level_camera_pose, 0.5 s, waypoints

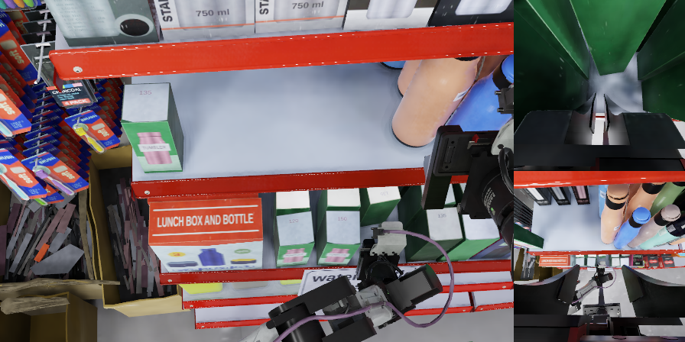R 246 579 249, -4 51 86, 100 1 4, 87. L 239 1166 295, -6 47 88, 100 7 3, 14. Camera 884, 0 93 38, 100 0 0
R561645312496551586600501504087 L560791324494547588600507503014

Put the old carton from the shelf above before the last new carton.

L568777314502552586600501496014
